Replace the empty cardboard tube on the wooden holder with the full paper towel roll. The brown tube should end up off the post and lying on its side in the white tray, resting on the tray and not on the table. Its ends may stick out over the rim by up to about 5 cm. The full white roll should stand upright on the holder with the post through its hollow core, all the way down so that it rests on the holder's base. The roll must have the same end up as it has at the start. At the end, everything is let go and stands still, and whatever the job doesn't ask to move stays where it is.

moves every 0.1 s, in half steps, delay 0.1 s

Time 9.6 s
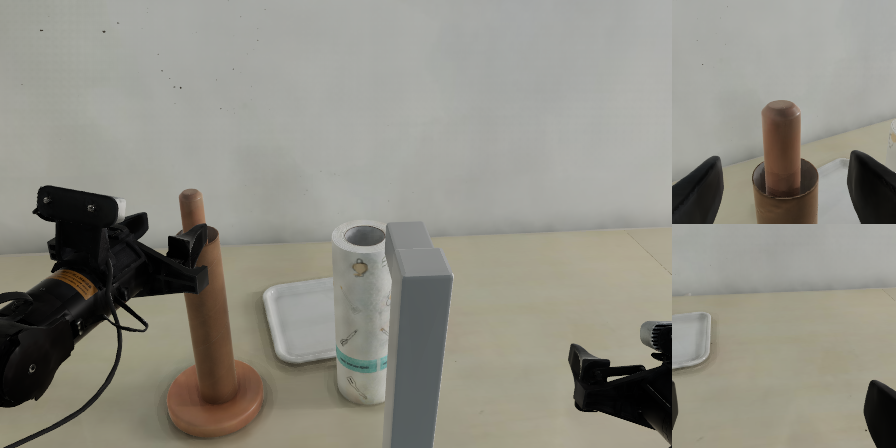C530 R576611367496525597600504503100 L457585384532506595595503468066

L500582482498502500505
L499580484496504500500
L501552486
L501546488496502500500
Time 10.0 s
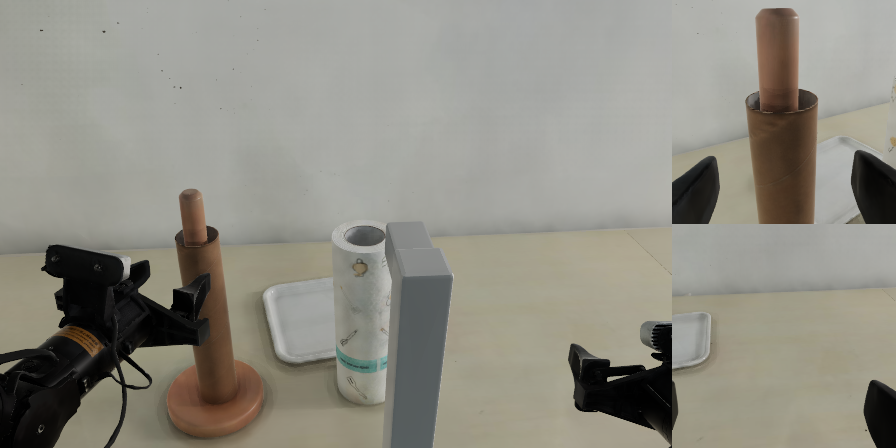C530 R576611367496525597600504503100 L457598382533510594594502467071

L499542492496500502500
L497546492494500501500
L497540492494500501500
L497534492
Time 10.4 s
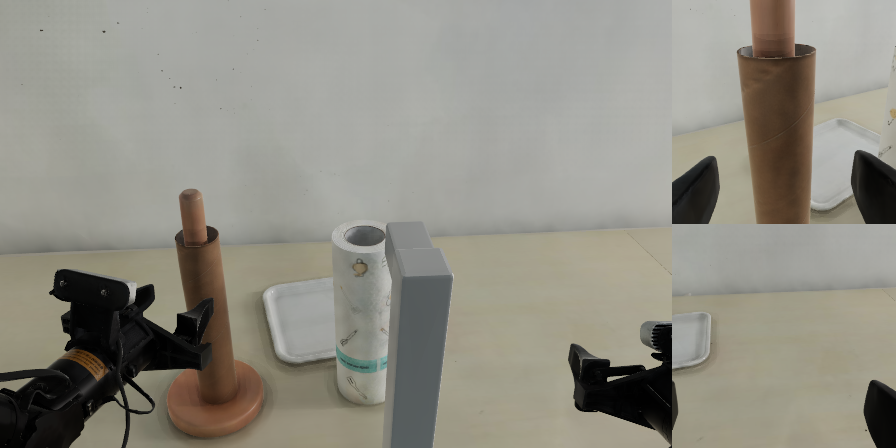C530 R576611367496525597600504503100 L457605382533513594594502467071

L497528492496500502500
L497522492
L497520492
L497520492496500502500
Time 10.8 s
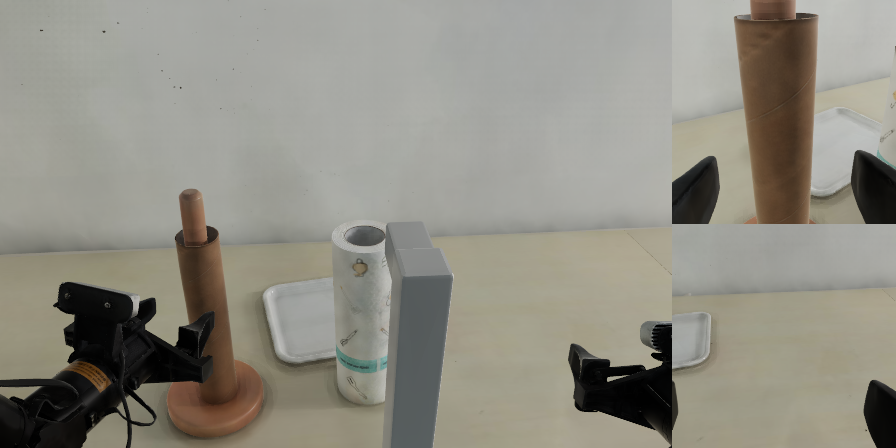C530 R576611367496525597600504503100 L457609382533516593594501467071

L499520492
L499520492
L499516492
L497508494
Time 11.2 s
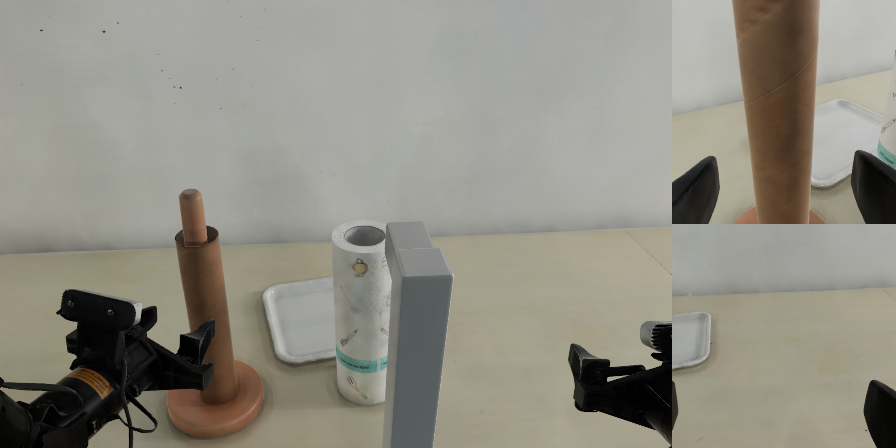C530 R576611367496525597600504503100 L457611382532517593594501467071

L497504494
L497504492
L499504492
L499504492
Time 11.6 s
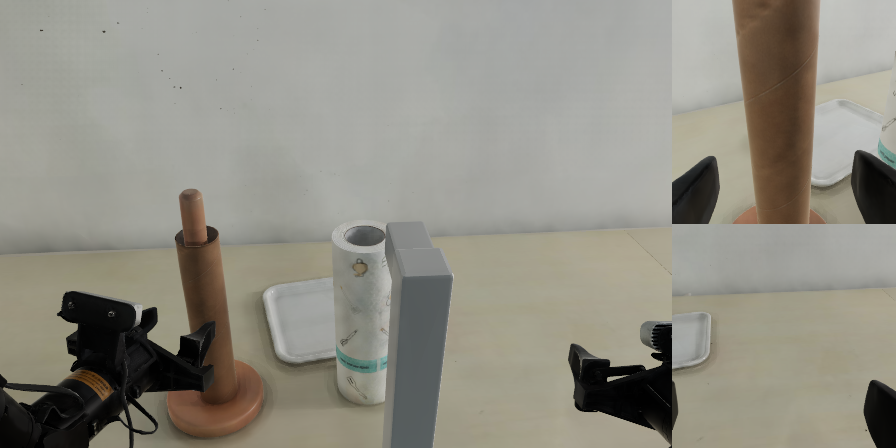C530 R576611367496525597600504503100 L457612381532517593594501467071

L499502494
hold
hold
hold
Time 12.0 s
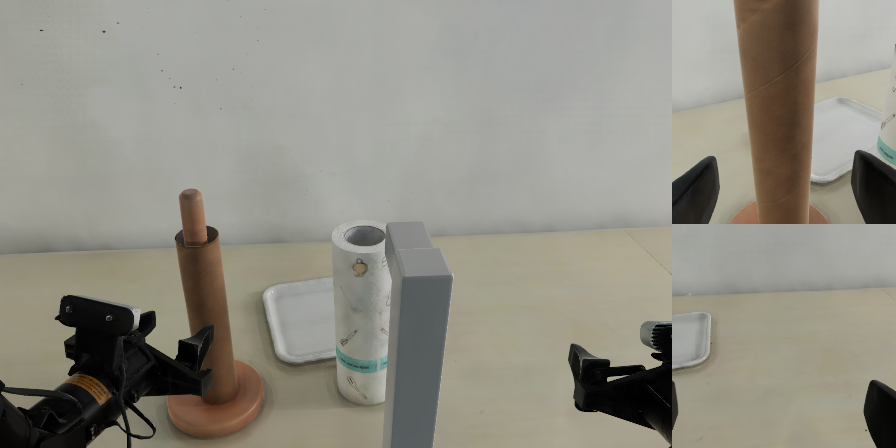C530 R576611367496525597600504503100 L456612381532517593594501467071

hold
hold
L503500512
L508502525
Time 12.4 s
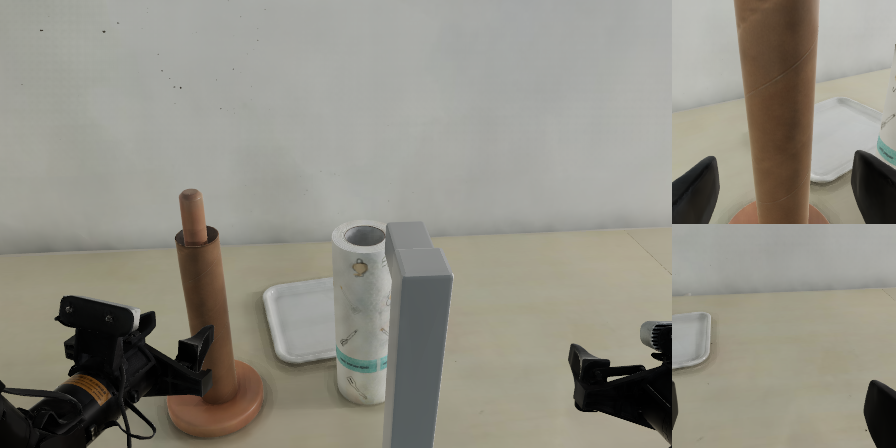C530 R576611367496525597600504503100 L456612381532518593594501467071

L516504550
L524504572
L526502576502500498494
L524502572502500498494
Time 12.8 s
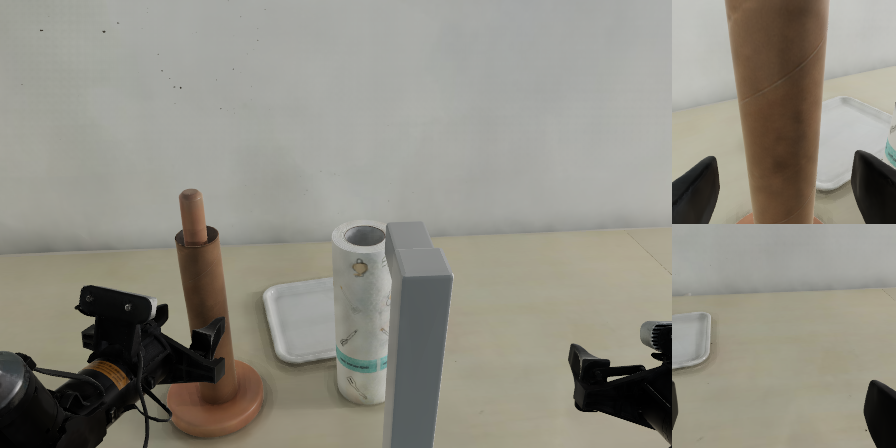C530 R576611367496525597600504503100 L460614390532518593594501467069

L518502552502500500492
L511502537500500500495
L506500521500500500488
L503498512500500500488
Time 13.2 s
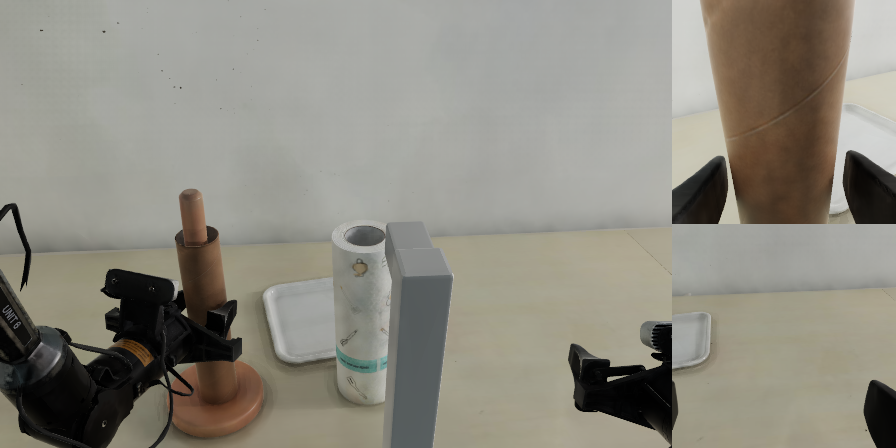C530 R576611367496525597600504503100 L462615396532518593594501467057

L501500508500500500488
L501500508500500500488
L501500508500500500488
L501500508500500500494
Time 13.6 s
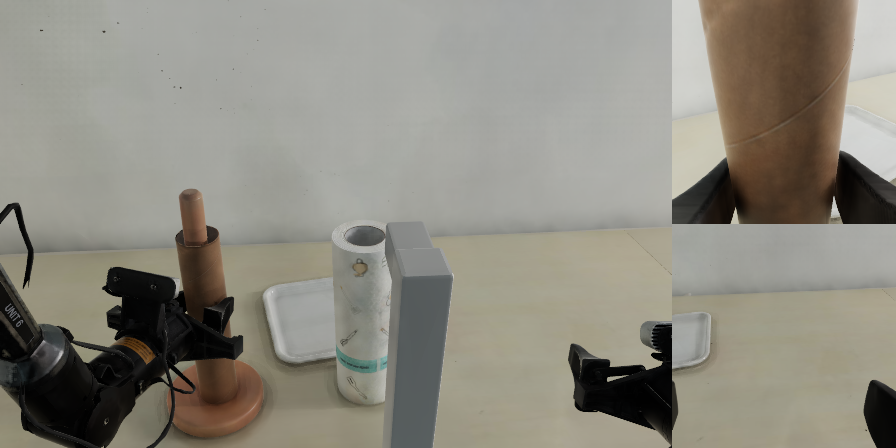C530 R576611367496525597600504503100 L462614396532518593594501467050

L499502506500500500494
L500492504500500500494
L500484502498500500504
L498460502
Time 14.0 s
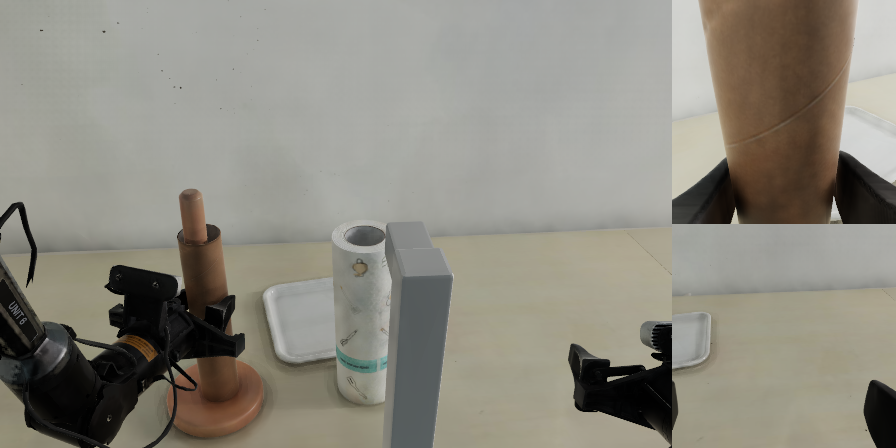C530 R576611367496525597600504503100 L462614397532518593594501467050

L496438502
L496416502
L496408502502498498500
L496400500
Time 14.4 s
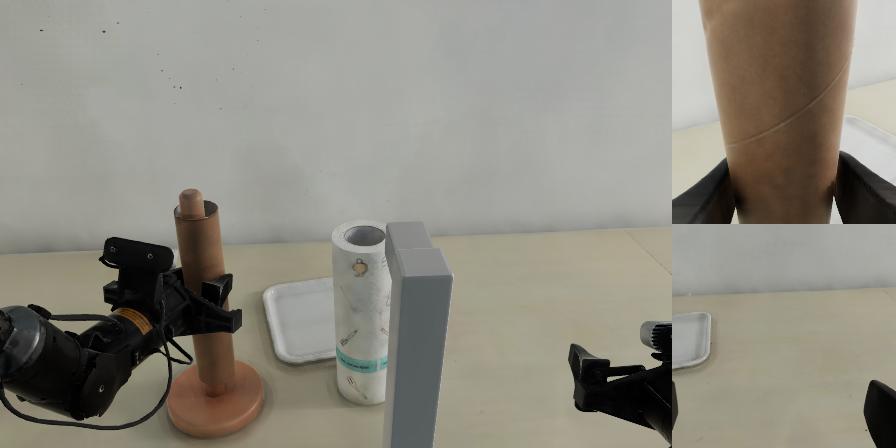C530 R576611367496525597600504503100 L462603398532519593594501467050

L496394498
L496386496
L496382496
L496378496
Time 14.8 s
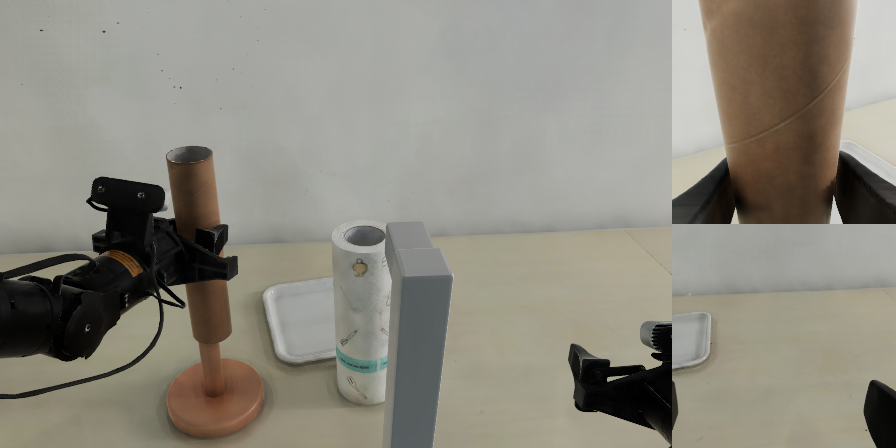C530 R576611367496525597600504503100 L462585398532518593595501468050

L495376494
L495372494
L493370491
L493368491
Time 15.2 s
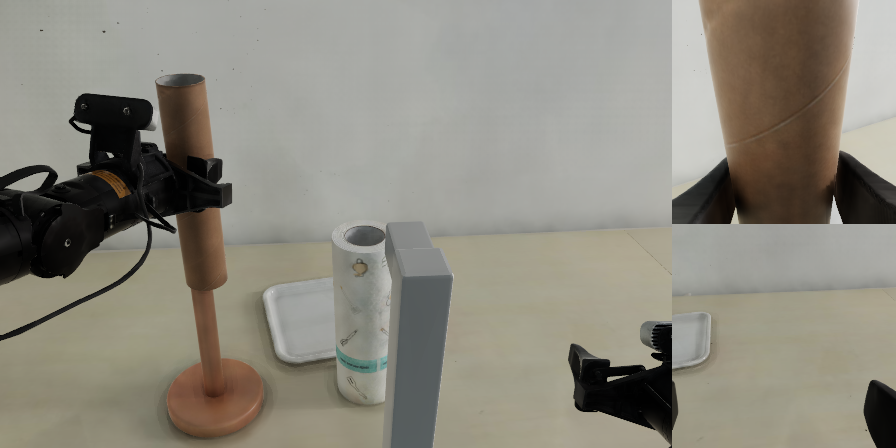C530 R576611367496525597600504503100 L462565399531518593595501468050

L495366490
L497372490
L497378490500500500500
L496412496
